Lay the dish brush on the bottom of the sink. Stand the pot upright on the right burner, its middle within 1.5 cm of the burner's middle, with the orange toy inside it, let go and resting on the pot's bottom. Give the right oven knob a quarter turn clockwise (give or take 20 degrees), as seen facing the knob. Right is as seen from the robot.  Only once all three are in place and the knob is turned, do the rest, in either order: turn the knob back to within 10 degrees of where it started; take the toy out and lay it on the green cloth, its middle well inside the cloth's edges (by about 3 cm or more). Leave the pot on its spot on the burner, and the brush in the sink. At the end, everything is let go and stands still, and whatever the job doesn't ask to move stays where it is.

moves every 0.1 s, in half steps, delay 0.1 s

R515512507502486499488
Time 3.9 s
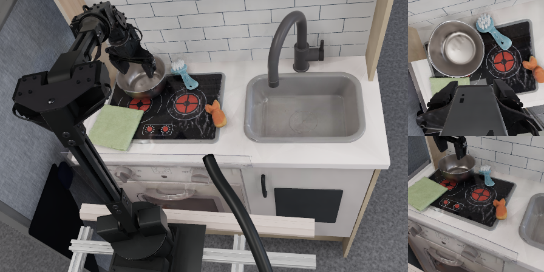C556 R442643386503599512406499534051

R527530511500474500488
R533532516501472502493
R536532517499474503500
R534532518499472503500
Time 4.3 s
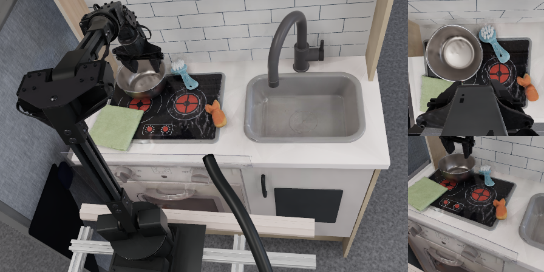C556 R447645389502599516401500512039

R532532519501472502500
R534530521501474502500
R532532519501474502500
R532532519501474502500
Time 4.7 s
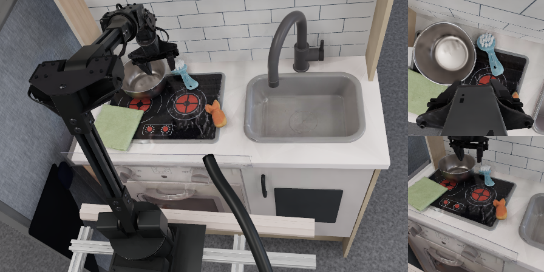C556 R453650393499598518401501487039

R533532516501472502500
R530530516501476504500
R526528513501482504500
R522526511499486503500
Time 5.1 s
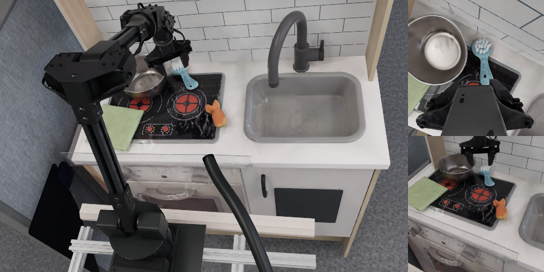C556 R458654396495598519406502465039

R512518506499494503500
R509516506499496503500
R510516508499492503500
R512518506499492503500
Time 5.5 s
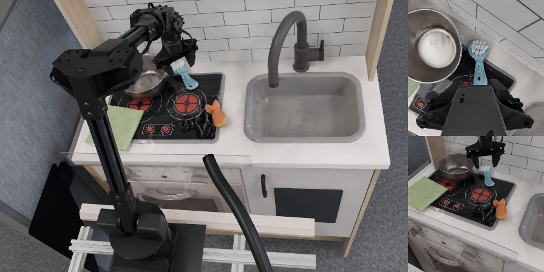C556 R461656397493598520410503457039

R513520505499494503500
R512518506499492503500
R509516506499494503500
R505512504
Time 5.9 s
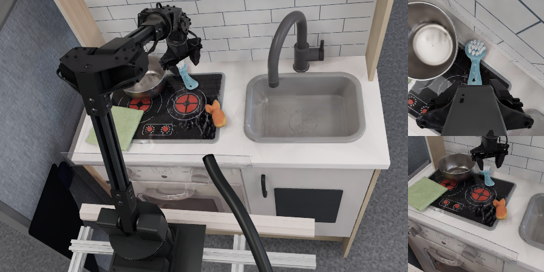C556 R463657399492598520414503449039

R501510502
R500510500
R500508500
R500510500
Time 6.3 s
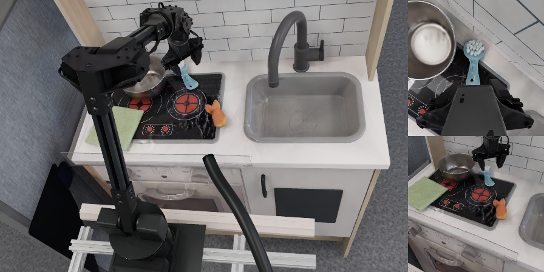C556 R463658399492598520414503449039

R500508500
R499504498
hold
hold
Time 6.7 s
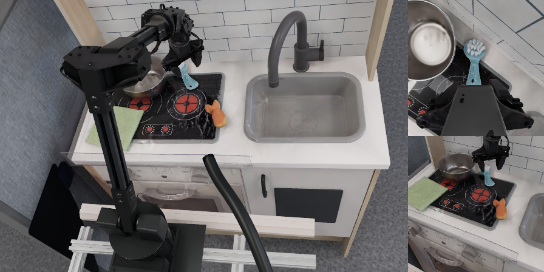C556 R463659399491598519414502449039

R492530503
R483558504
R480556499
R483548497
R484544501
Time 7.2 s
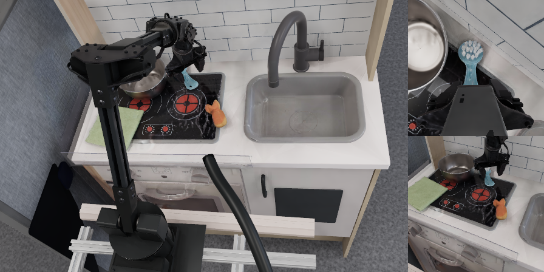C556 R463666401492597521413503451039

R486530500497498499461
R489514498497498499461
R492502498498498501476
R491502497498496501493
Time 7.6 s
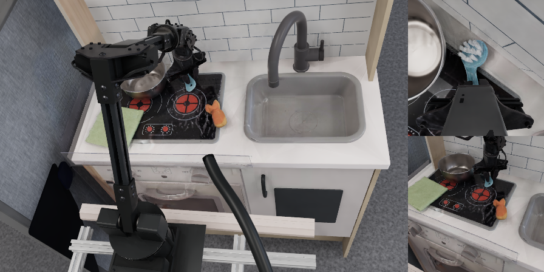C556 R462670401491597521413503451008

R491504497497496499494
R493502497497498499494
R494454499
R497404502
R499426503
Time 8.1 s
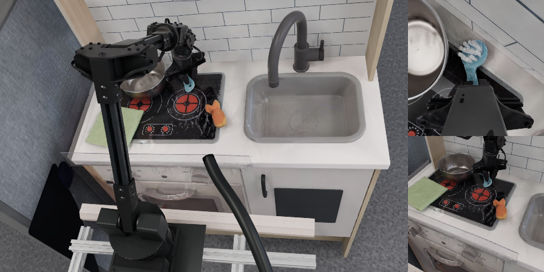C556 R462668400490598517413499451008

R504456512508500497494
R502488503
R502494499
R502494499
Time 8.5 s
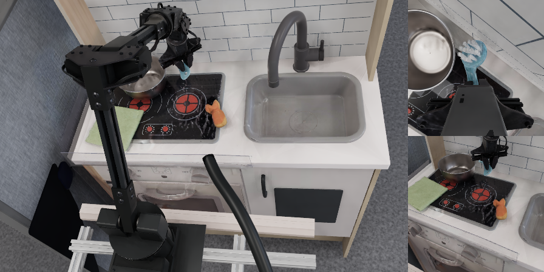C556 R462660402490598520413501451007

R502494499
hold
hold
hold
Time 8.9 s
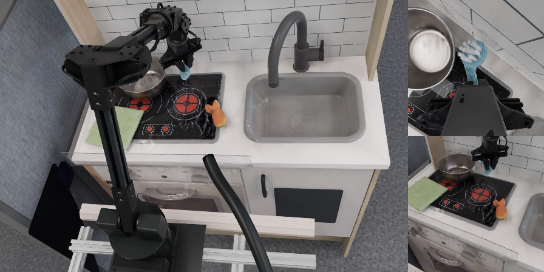C556 R462660401491598519413502451007

hold
R516500474
R534500450
R542498437
R543496456504504499494
R540494453506506501494
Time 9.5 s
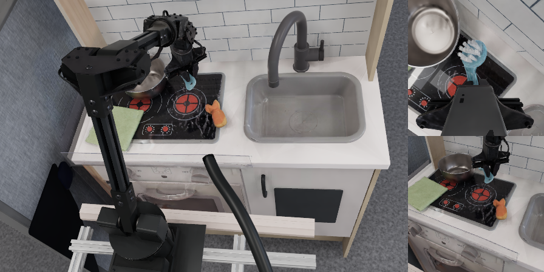C556 R466660393491598516414501448007

R541494443
R545494435
R548494435503506501494
R546494437503506501494
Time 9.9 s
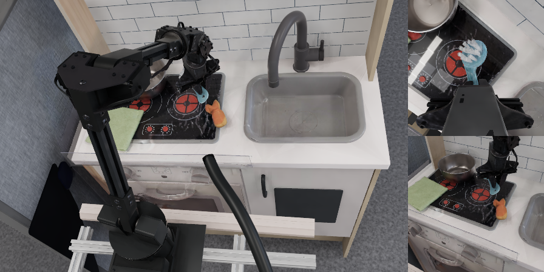C556 R472659382491598517415501448007

R546494437503506501494
R549492437503506501494
R550496439503506501494
R550496439503508501494
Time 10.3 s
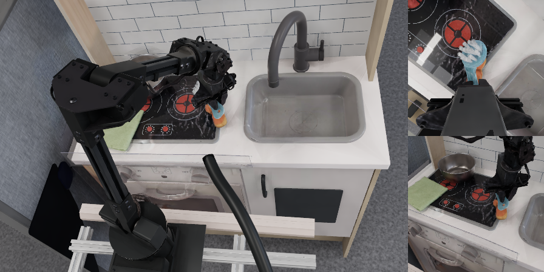C556 R481659370491598517415502447007

R558496443503508501494
R565496450503506501494
R566498452501508502494
R567500456501508502494
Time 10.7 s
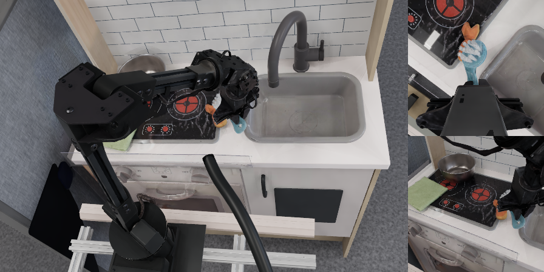C556 R491658360492598518415502447007

R572500460501506502494
R570502461501506502494
R574504473501506502494
R580504489500506500494
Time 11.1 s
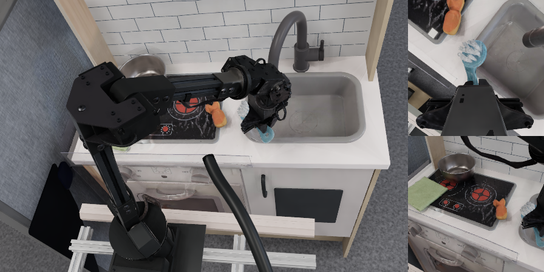C556 R504657353492598518415503448007

R578504497
R575506507
R575506514
R573506518
